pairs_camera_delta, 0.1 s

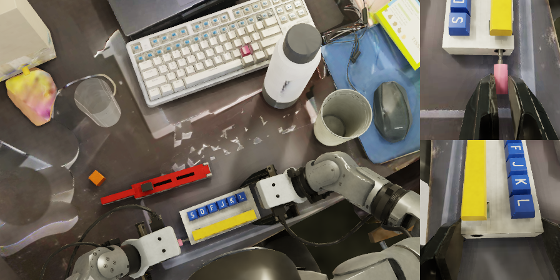R 77 117 965, -75 38 54, -33 -92 20, 64. L -68 190 945, 62 -6 79, 36 91 -21, 11. Camera 984, 0 -20 -98

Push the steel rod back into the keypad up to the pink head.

R: grip=-11 | L: position x=+11 y=-5 z=-1 rotation rx=+1.2 ry=+0.4 rz=+0.4 grip=-11
